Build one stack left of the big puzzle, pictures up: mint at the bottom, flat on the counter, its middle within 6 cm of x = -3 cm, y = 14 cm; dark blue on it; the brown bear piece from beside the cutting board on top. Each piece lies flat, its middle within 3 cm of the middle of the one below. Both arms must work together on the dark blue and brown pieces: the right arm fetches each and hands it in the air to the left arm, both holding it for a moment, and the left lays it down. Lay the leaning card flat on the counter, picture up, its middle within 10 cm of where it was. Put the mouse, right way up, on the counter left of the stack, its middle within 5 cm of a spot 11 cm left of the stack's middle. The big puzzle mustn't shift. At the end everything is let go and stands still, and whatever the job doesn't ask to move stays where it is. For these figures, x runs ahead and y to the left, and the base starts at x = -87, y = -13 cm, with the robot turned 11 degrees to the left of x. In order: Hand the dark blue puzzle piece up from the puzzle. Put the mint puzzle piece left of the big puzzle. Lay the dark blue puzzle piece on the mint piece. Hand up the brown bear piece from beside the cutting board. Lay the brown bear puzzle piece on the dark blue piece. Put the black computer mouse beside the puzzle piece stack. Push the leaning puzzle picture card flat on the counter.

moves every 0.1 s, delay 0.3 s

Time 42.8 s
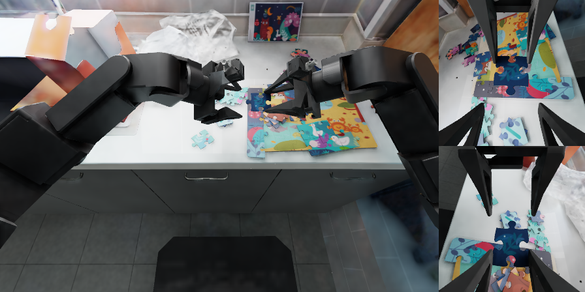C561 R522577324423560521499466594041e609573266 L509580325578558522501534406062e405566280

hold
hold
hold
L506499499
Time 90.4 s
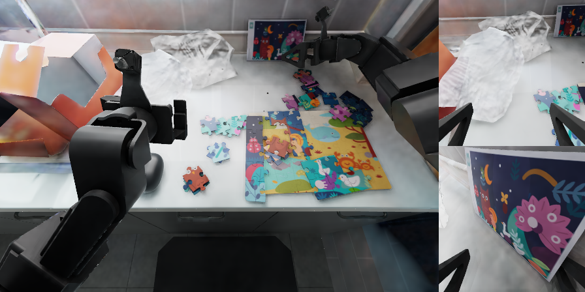C561 R554599392429550549567529568096e596557297 L471574316507551586600500492089e418597242

R503499493
R503500493
R504499493
R504500493
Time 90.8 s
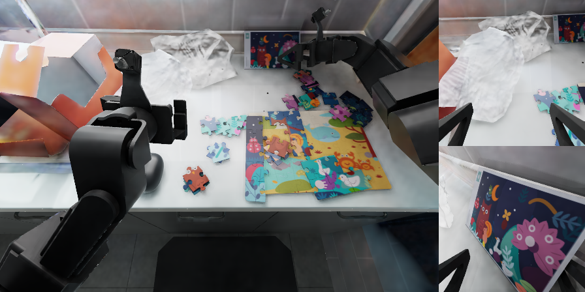C561 R552600390428550549567529568096e597561294 L471574316507551586600500492089e418597242

R504500493
R504499493
R504499493
R504500492
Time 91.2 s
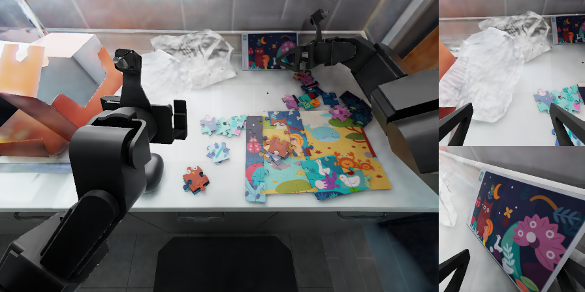C561 R551599388428550549567529568096e598564291 L471574316507551586600500492089e418597242

R504499492
R505500493
R504500493
R504500493
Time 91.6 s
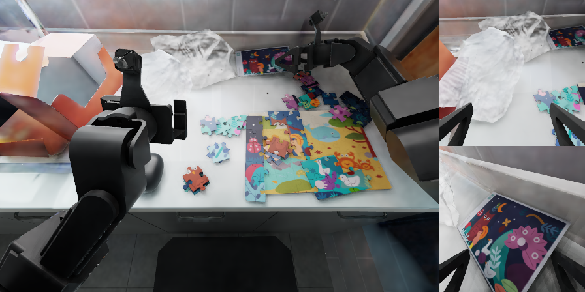C561 R550599386428550549567529568096e598566289 L471574316507551586600500492089e418597242

R504500492
R506500495
R508499497
R509500499
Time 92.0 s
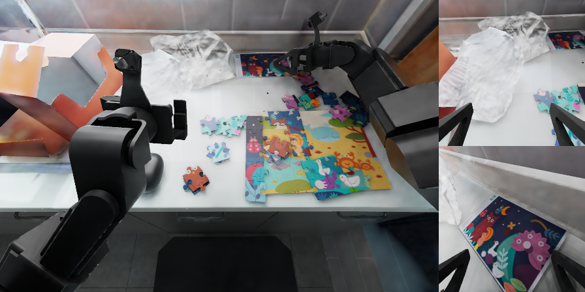C561 R548599384428550549567529568096e599569287 L471574316507551586600500492089e418597242

R509500499
R509501498
R509501498
R506502498
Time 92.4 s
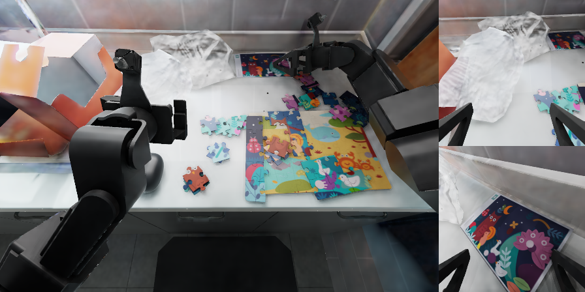C561 R548599384428550549567529569096e599569286 L471574316507551586600500492089e418597242

R502501499
hold
hold
hold
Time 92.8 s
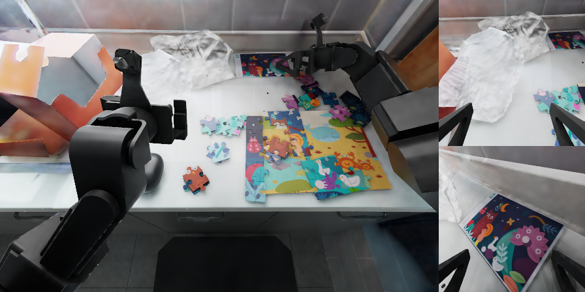C561 R550599383429549550568529568096e600569285 L471574316507551586600500492089e418597242

hold
R506492500
R513485499
R517471498
R515461498
R507452496503500499500
R503450494
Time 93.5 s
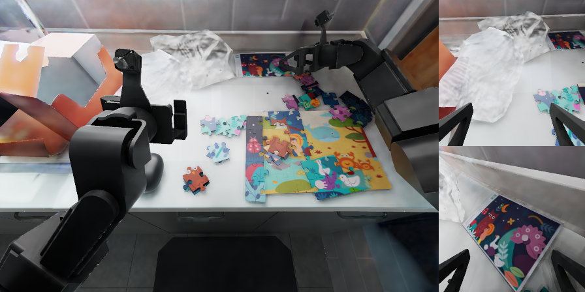C561 R555593382429550549568531567096e603569284 L471574316507551586600500492089e418597242

R500466496503499500500
R500486499
hold
hold
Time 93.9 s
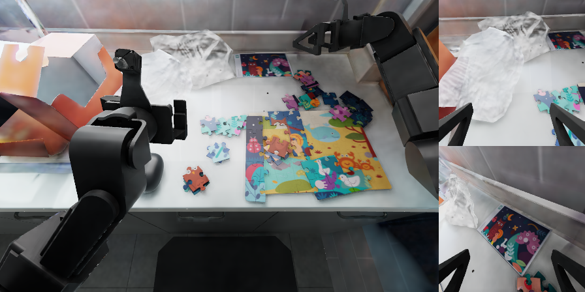C561 R557578380429549550568529568096e606568283 L471574316507551586600500492089e418597242

hold
hold
hold
hold
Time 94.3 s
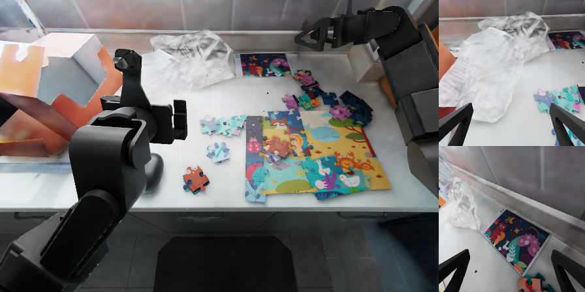C561 R557578380429549550568529567096e606568282 L471574316507551586600500492089e418597242

hold
hold
hold
hold
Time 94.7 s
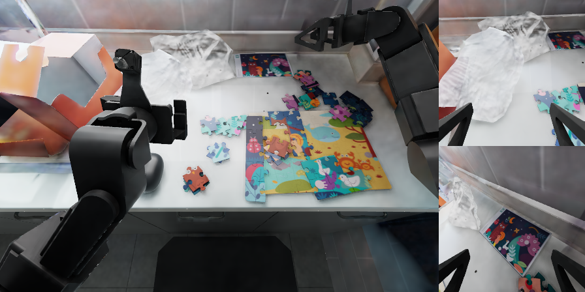C561 R557578380429549550568530567096e606568282 L471574316507551586600500492089e418597242

hold
hold
hold
hold
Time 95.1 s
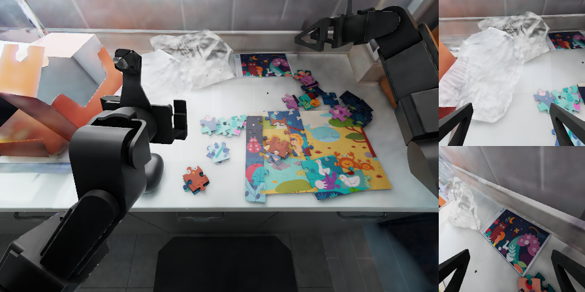C561 R557578380429549550568530567096e606568282 L471574316507551586600500492089e418597242

done
